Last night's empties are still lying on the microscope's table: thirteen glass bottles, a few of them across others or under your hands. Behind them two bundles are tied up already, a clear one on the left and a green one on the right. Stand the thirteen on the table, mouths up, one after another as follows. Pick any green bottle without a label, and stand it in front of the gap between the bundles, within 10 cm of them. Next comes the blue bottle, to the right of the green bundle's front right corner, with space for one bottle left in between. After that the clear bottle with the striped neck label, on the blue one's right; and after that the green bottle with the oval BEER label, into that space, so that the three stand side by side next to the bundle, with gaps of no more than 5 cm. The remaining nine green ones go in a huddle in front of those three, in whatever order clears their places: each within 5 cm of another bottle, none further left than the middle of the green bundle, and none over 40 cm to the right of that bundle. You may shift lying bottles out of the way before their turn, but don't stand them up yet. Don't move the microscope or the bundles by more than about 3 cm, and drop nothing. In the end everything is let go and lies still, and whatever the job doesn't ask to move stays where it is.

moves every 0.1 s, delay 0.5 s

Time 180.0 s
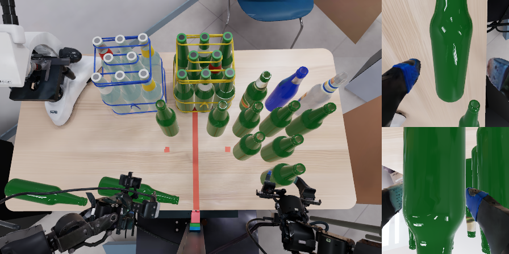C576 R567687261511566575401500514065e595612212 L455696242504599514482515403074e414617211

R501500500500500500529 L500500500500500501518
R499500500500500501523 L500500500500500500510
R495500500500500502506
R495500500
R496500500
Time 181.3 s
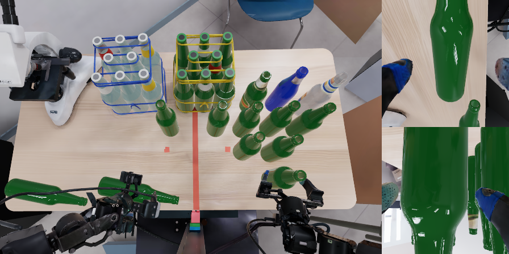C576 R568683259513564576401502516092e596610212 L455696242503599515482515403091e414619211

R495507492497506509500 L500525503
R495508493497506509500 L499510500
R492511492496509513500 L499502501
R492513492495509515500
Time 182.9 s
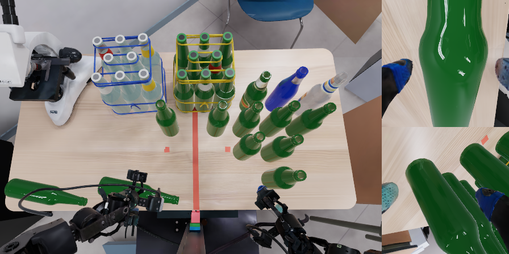C576 R558694244486582556439448561092e596607211 L455713245503599514482515403091e419629212

R503502491495508515500
R504501490495507515500
R505501490495507515500
R506500489495507515500
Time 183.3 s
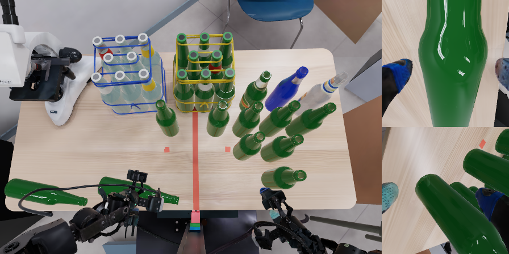C576 R557695241473581551461442571092e597606211 L455713244503599514482515403091e419629212

R506499490495507515500
R507498490495507515500
R508498491496507515500
R508497492496507515500
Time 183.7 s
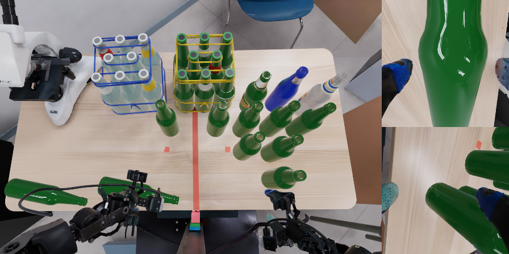C576 R557695238460577550484441579092e597605211 L455713244503599514482515403091e419629212

R508497493495507515500
R508496494495507515500e499504490
R509495495495508516500e498505489
R511494497496509516500
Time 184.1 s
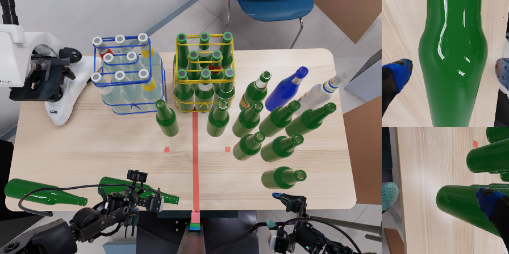C576 R559694236448569551508445583092e597605210 L455713244503599514482515403091e419629212

R511494497496508515500
R511493498496508515500
R511493499496508516500
R511493499496509516500
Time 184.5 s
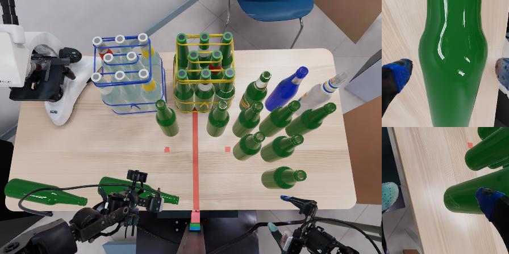C576 R562691234438559553529455584092e596607208 L455713244503599514482515403091e419629212

R511492500496509515500
R511492501496508514500
R510494500497506512500
R508495500498505510500
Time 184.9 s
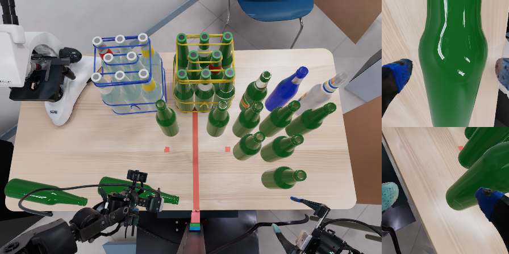C576 R565688234432546557548470582092e596610206 L455713244503599514482515403091e419629212

R505497501499503505500
R504497502499503505500
R505495502499504507500
R506495502499505508500
